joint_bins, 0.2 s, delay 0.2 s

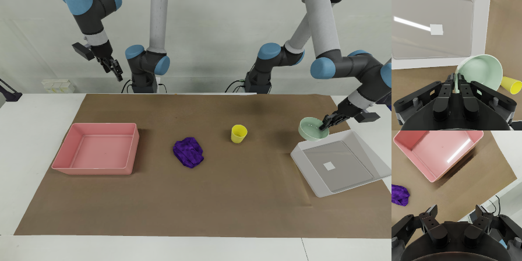R joints -204 -116 115 -90 -90 17, 336 -411 301, -1 -1 -100, -66 -76 1, 85. L joints -175 -78 105 -119 -103 -9, 538 531 163, 5 -22 -97, 23 -95 23, 8. Camera 979 -61 798, -56 1 -83, 2 100 0

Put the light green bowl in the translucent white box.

128 128 128 128 128 128 255 133 144 107 134 128 133 1
